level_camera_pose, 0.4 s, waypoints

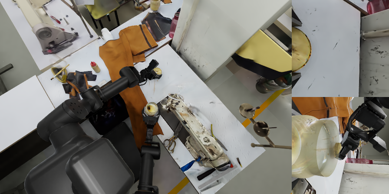R 39 997 203, 8 17 98, 100 0 -8, 87. L 89 1004 488, 60 64 48, 63 0 -78, 77. Camera 1038, 0 96 27, 100 0 0
R510749301508517598600500492087 L522751372560564548563500422077

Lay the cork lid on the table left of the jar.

R510749301508518598600500492046 L522756372559565548563500422107
